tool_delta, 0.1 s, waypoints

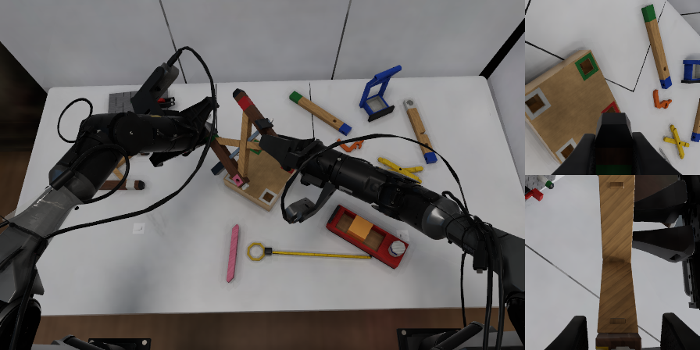R 5 586 336, -85 14 51, -41 -79 -46, 40. L -117 619 380, 44 76 47, 70 -62 35, 18. Camera 861, -2 90 43, 100 2 0

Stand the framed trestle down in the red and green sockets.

R498498499502499500501 L500500500499500500482
